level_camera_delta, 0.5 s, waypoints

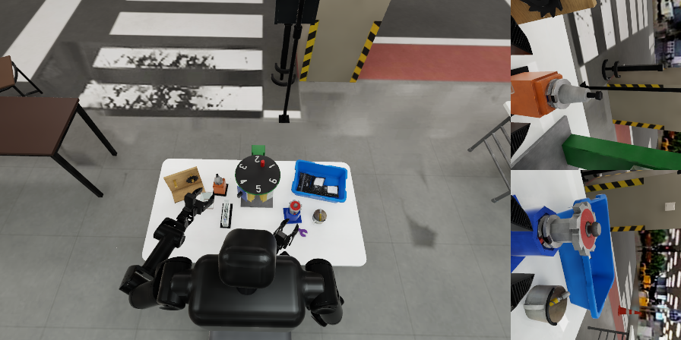R 211 1374 477, 54 24 81, 83 0 -56, 44. L -246 1330 638, 40 35 85, 90 0 -43, 69. Camera 1473, 1 86 51, 100 -1 0

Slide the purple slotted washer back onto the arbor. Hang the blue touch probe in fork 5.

R523535465488494508499 L519489547492525504499
